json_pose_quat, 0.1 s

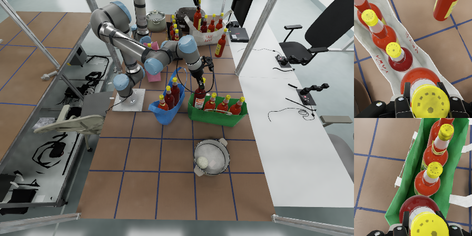R 576 -504 349, 37 6 -93, 15 -99 0, 37. L 615 505 366, 35 -13 -93, -35 -94 0, 37. Camera 425 -1127 1007, 0 50 -86, 100 2 1
{"right": {"position": [0.576, -0.504, 0.349], "rotation": [0.015, -0.979, -0.075, -0.190], "gripper": 0.037}, "left": {"position": [0.615, 0.505, 0.366], "rotation": [0.034, 0.966, -0.175, 0.189], "gripper": 0.037}}

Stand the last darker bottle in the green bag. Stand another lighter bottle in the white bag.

{"right": {"position": [0.576, -0.505, 0.327], "rotation": [0.014, -0.979, -0.075, -0.191], "gripper": 0.000}, "left": {"position": [0.615, 0.505, 0.338], "rotation": [0.035, 0.966, -0.175, 0.188], "gripper": 0.001}}
